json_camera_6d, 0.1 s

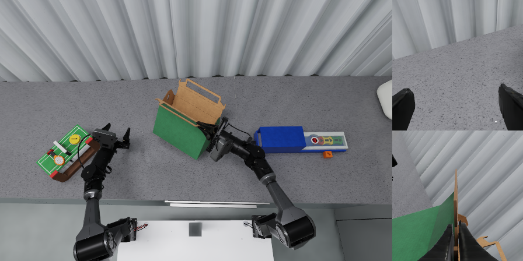R 16 -19 856, -84 -51 20, 40 -82 -40, 2. L -327 -8 981, 16 -74 66, 96 26 6, 78. Camera 1056, 0 -38 -92
{"right": {"position": [0.016, -0.019, 0.856], "rotation": [-0.367, 0.253, -0.895, 0.401, -0.825, -0.398], "gripper": 0.002}, "left": {"position": [-0.327, -0.008, 0.981], "rotation": [0.217, -0.622, -0.753, 0.963, 0.262, 0.061], "gripper": 0.078}}

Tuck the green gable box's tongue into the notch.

{"right": {"position": [0.006, -0.006, 0.863], "rotation": [-0.417, 0.273, -0.867, 0.402, -0.800, -0.446], "gripper": 0.000}, "left": {"position": [-0.373, -0.020, 0.970], "rotation": [0.175, -0.643, -0.746, 0.984, 0.095, 0.150], "gripper": 0.076}}
